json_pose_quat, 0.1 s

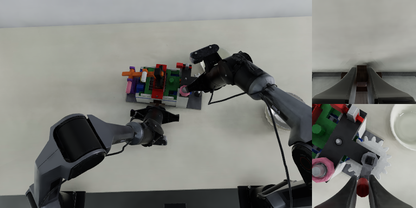R 345 -150 147, 32 13 -94, 36 -93 0, 14. L 313 9 16, 64 -9 -76, 14 99 0, 12. Camera -17 -1 830, 40 1 -92, -2 -100 -2
{"right": {"position": [0.345, -0.150, 0.147], "rotation": [0.034, -0.967, -0.182, -0.173], "gripper": 0.014}, "left": {"position": [0.313, 0.009, 0.016], "rotation": [0.343, 0.068, 0.936, -0.023], "gripper": 0.012}}

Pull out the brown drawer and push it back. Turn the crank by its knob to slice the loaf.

{"right": {"position": [0.343, -0.144, 0.147], "rotation": [0.033, -0.967, -0.183, -0.172], "gripper": 0.000}, "left": {"gripper": 0.000}}
